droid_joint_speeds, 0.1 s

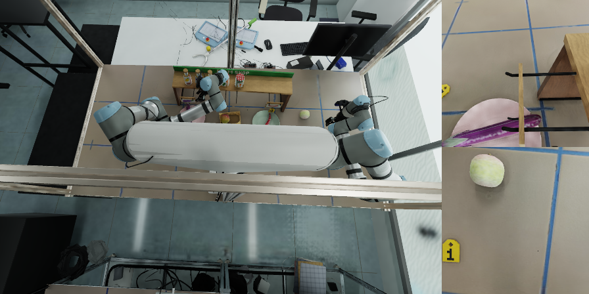R joints 84 -109 115 -93 136 1, 354 -744 226, -5 3 -100, 10 -99 -4, 88. L joints -43 -148 -86 -40 -97 -135, 540 240 244, -5 64 -77, 100 -2 -8, 62. Camera -233 23 1540, 29 2 -96, 4 -100 -1

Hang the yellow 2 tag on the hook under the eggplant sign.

[0.00, 0.00, 0.00, 0.00, 0.00, 0.00, 0.00, -0.06, 0.18, -0.39, 0.06, -0.10, 0.19, 0.29]
